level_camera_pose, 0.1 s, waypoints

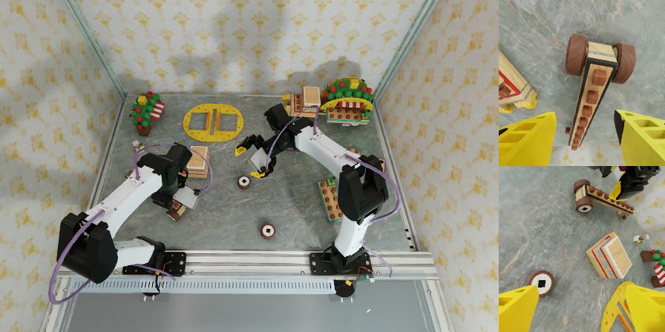R -4 784 456, -75 64 -15, -61 -59 53, 78. L -255 845 366, -18 98 13, -35 6 -94, 53. Camera 954, 1 87 49, 100 -1 0
R499696364425564485439441553078 L436711342482598513465506406053

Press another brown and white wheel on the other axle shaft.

R499707364456589487427473563078 L435703340478597515504516401057
